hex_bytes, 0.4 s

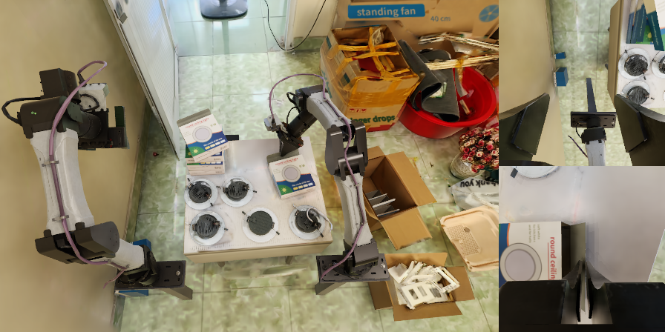R 94 923 566, -65 68 -34, -28 20 94, 5. L -384 656 433, -2 87 49, 100 0 3, 87. Camera 962, -2 87 49, 100 2 0

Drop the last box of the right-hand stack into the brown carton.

9197676F37157FC70FFBD800800800800800800000
